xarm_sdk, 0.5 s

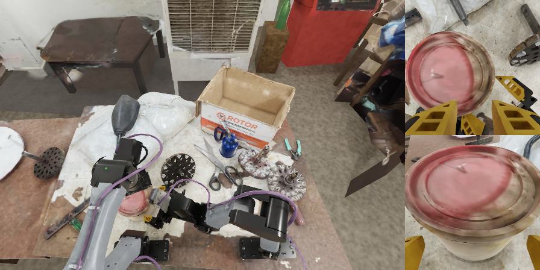R 150 191 90, 32 86 -39, 94 -35 -1, 93. L 185 226 202, 25 7 -97, 37 -93 2, 29. Camera -83 20 899, 56 -2 -83, -2 -100 1
right.set_servo_cartesian([150.5, 190.8, 90.3, -179.1, -67.2, 68.6])
right.set_gripper_position(846)
left.set_servo_cartesian([185.3, 226.2, 202.0, 178.6, -14.9, 21.9])
left.set_gripper_position(269)

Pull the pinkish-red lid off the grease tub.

right.set_servo_cartesian([145.8, 174.3, 88.6, -180.0, -66.3, 69.3])
right.set_gripper_position(850)
left.set_servo_cartesian([172.1, 225.7, 187.3, 179.9, -14.2, 26.3])
left.set_gripper_position(266)
